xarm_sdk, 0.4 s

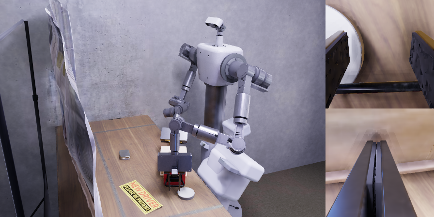R 392 203 48, 40 71 -58, 87 -50 -1, 0. L 505 515 47, 7 19 -98, 93 -37 0, 41. Camera 994 1674 924, -32 -88 -34, -94 35 0
right.set_servo_cartesian([392.2, 203.3, 48.4, -179.4, -54.5, 59.6])
right.set_gripper_position(0)
left.set_servo_cartesian([504.9, 514.8, 47.3, -179.8, -11.7, 68.1])
left.set_gripper_position(373)

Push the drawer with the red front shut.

right.set_servo_cartesian([392.9, 201.3, 47.9, -179.3, -54.8, 59.7])
left.set_servo_cartesian([504.8, 513.7, 40.4, -179.9, -11.7, 68.0])
left.set_gripper_position(364)
